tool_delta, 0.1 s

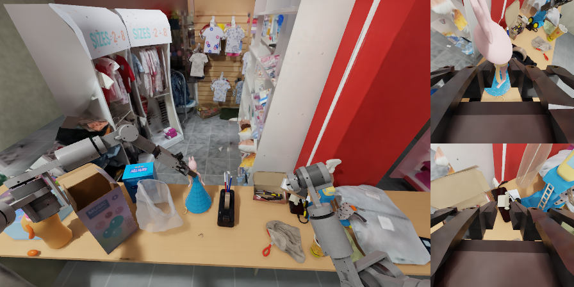R 375 663 530, 41 77 49, 82 -6 -58, 23. L -108 608 604, 68 73 12, 41 -24 -88, 22. Base. Camera 814, 0 58 81, 100 0 0

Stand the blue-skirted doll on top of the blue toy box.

R500500500500500500501 L504503494500499500478 B500500500
